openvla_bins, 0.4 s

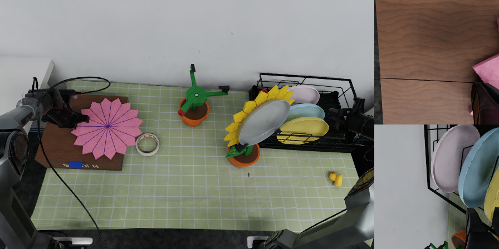R 474 -34 780, -24 -34 91, -7 94 33, 17. L -404 4 857, -8 35 93, 100 1 8, 0. Camera 893, 8 -47 -88

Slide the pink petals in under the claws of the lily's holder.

128 128 128 128 128 128 46 146 121 99 119 120 155 38
